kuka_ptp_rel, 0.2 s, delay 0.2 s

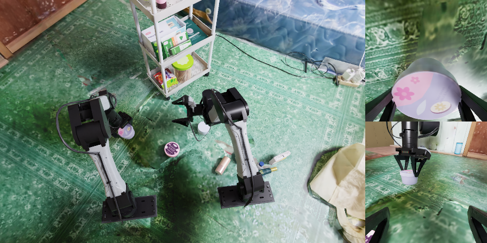R joints 10 148 68 62 -74 -21, 424 14 175, 8 99 -9, 100 -8 6, 98. L joints 10 130 82 -45 10 -34, 380 271 123, -3 -18 -98, 70 -71 10, 76. Camera -114 14 1070, 47 -3 -88, -11 -99 -2

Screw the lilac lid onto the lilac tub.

R: PTP_REL {A1 -1.99, A2 -0.63, A3 -0.69, A4 -0.31, A5 -0.27, A6 -0.24}
R: GRIP(97.9)
L: PTP_REL {A1 -0.34, A2 3.24, A3 2.17, A4 2.30, A5 -1.88, A6 0.62}
L: GRIP(35.4)
